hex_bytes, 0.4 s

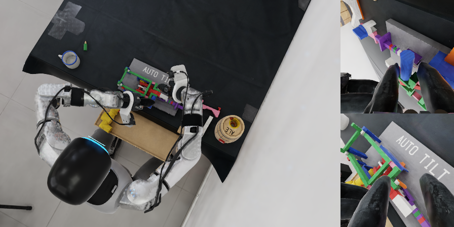R -14 1118 315, -54 70 47, 84 41 35, 33. L -73 1153 257, 75 66 9, -65 69 32, 22. Camera 1220, 0 98 19, 100 0 0

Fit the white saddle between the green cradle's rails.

74783B70969E89C8729067EA7DA72C800800800B9D
